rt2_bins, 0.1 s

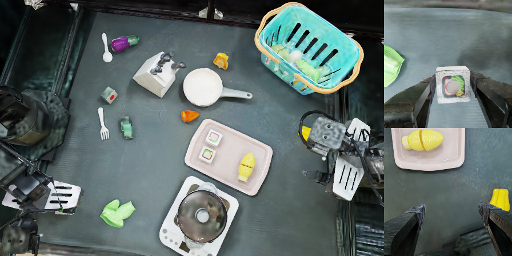R -29 -262 152, 11 34 -94, 95 -32 -1, 62. L -204 298 64, -34 -2 -94, -9 100 1, 37. Camera -139 -1 699, 26 2 -96, 12 -99 1

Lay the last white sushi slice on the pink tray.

0 128 128 128 128 128 128 1 130 124 134 128 128 129 152
